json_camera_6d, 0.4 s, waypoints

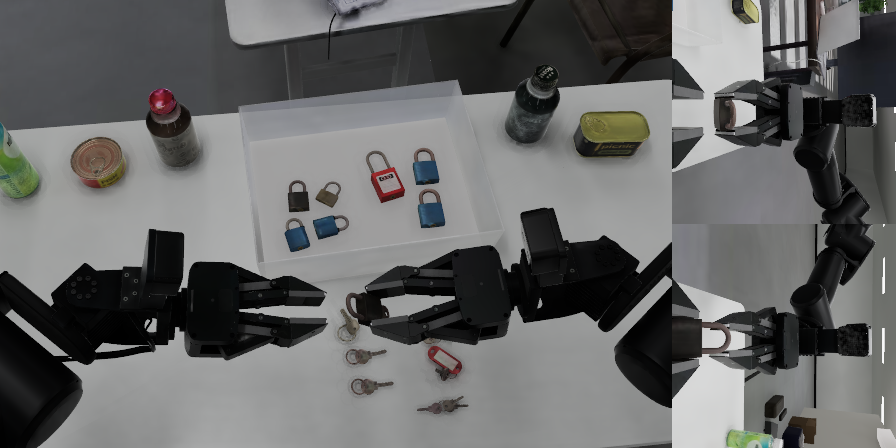R 48 85 674, -98 16 11, -9 -88 47, 31. L -26 88 671, 97 5 24, 7 89 -46, 22. Camera 870, 0 -48 -88
{"right": {"position": [0.048, 0.085, 0.674], "rotation": [-0.171, -0.447, -0.878, -0.092, -0.880, 0.465], "gripper": 0.031}, "left": {"position": [-0.026, 0.088, 0.671], "rotation": [0.239, -0.458, -0.856, 0.068, 0.887, -0.456], "gripper": 0.022}}

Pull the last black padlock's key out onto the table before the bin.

{"right": {"position": [0.038, 0.089, 0.678], "rotation": [0.156, -0.487, -0.859, -0.088, -0.873, 0.479], "gripper": 0.019}, "left": {"position": [-0.008, 0.109, 0.709], "rotation": [-0.135, -0.462, -0.876, 0.080, 0.876, -0.475], "gripper": 0.034}}
